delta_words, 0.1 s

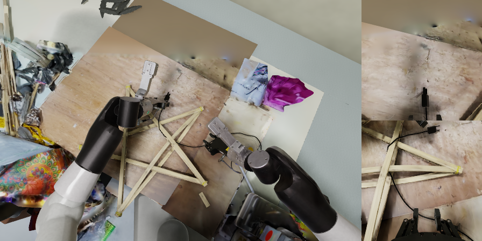R 139 750 119, -42 80 43, 70 -2 71, 28. L -56 792 284, 32 83 45, 93 -18 -32, 42. Camera 859, 4 97 25, 100 -4 0

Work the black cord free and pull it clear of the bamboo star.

R left 21 down 17 near 5 tipnear 3 ccw 13 tipright 5 close 1 L right 1 away 3 tipaway 0 close 1
